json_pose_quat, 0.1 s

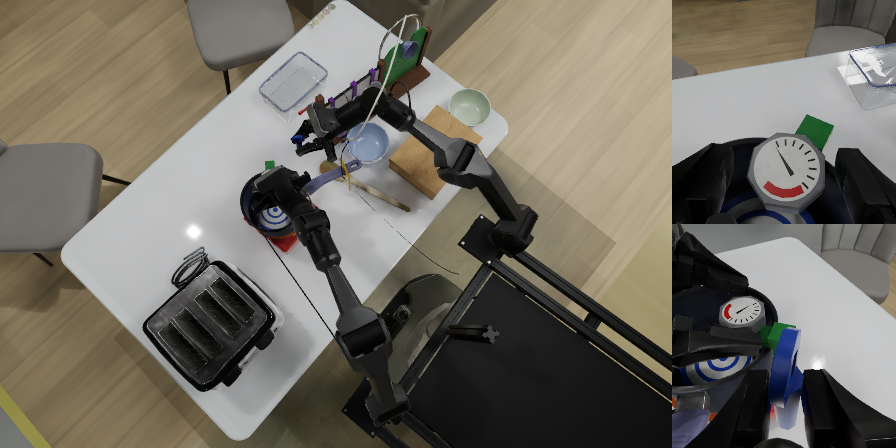R 563 -48 251, 44 75 -50, 87 -50 2, 16. L 573 60 220, 85 -19 -50, -27 -96 -8, 60. Camera 216 227 1154, 16 -19 -97, -77 -64 0
{"right": {"position": [0.563, -0.048, 0.251], "rotation": [0.242, -0.746, -0.438, -0.439], "gripper": 0.016}, "left": {"position": [0.573, 0.060, 0.220], "rotation": [0.034, 0.855, -0.135, 0.500], "gripper": 0.060}}

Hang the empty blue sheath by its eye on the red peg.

{"right": {"position": [0.563, -0.047, 0.251], "rotation": [0.242, -0.745, -0.439, -0.439], "gripper": 0.000}, "left": {"position": [0.566, 0.061, 0.222], "rotation": [0.035, 0.854, -0.136, 0.501]}}
